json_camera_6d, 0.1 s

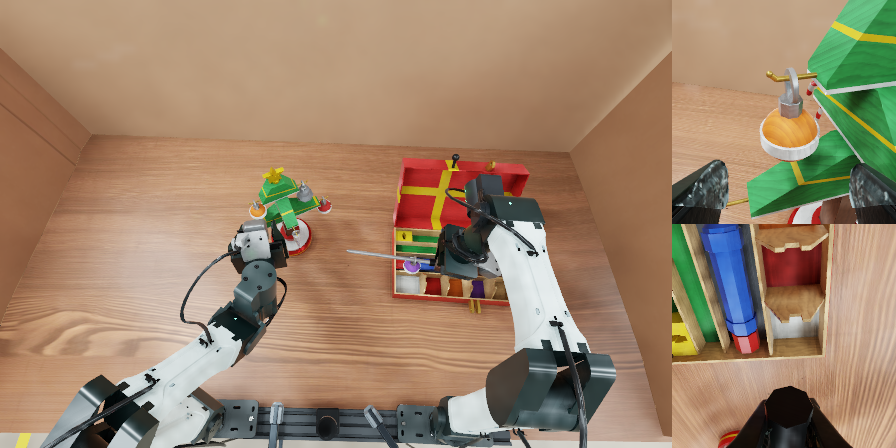R 225 86 734, -21 41 89, -15 88 -44, 17. L -166 8 727, -16 -80 58, 99 -15 7, 54. Camera 862, -1 -45 -89
{"right": {"position": [0.225, 0.086, 0.734], "rotation": [0.965, 0.229, 0.125, -0.153, 0.884, -0.442], "gripper": 0.017}, "left": {"position": [-0.166, 0.008, 0.727], "rotation": [-0.034, -0.578, -0.815, 0.986, -0.151, 0.066], "gripper": 0.054}}

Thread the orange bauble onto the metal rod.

{"right": {"position": [0.225, 0.086, 0.734], "rotation": [0.965, 0.229, 0.125, -0.153, 0.884, -0.441], "gripper": 0.000}, "left": {"position": [-0.167, 0.007, 0.728], "rotation": [-0.033, -0.579, -0.815, 0.987, -0.147, 0.064], "gripper": 0.055}}
